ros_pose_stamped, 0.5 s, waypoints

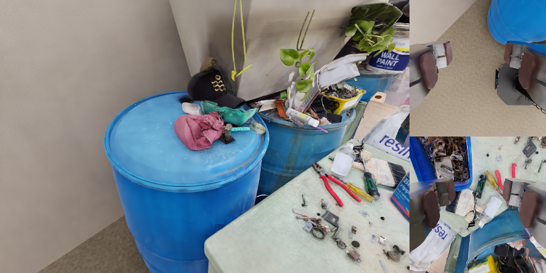R 499 -617 257, 3 -2 -100, 15 99 -1, 95. L 267 511 272, 29 -2 -96, 0 -100 2, 102. Base. Camera 56 -1 578, 83 0 -56, 0 -100 0
right_pose: {position: {x: 0.4991, y: -0.6167, z: 0.2566}, orientation: {x: 0.073, y: 0.997, z: -0.008, w: 0.014}}
right_gripper: {position: 0.0946}
left_pose: {position: {x: 0.2666, y: 0.5108, z: 0.2716}, orientation: {x: 0.989, y: 0.002, z: 0.149, w: 0.008}}
left_gripper: {position: 0.1020}
base: {forward: 0.0000, left: 0.0000, turn_left: 0.000}

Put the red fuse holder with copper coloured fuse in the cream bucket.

right_pose: {position: {x: 0.4895, y: -0.6088, z: 0.2597}, orientation: {x: 0.073, y: 0.997, z: -0.006, w: 0.011}}
right_gripper: {position: 0.0944}
left_pose: {position: {x: 0.2668, y: 0.5106, z: 0.2716}, orientation: {x: 0.989, y: 0.003, z: 0.150, w: 0.008}}
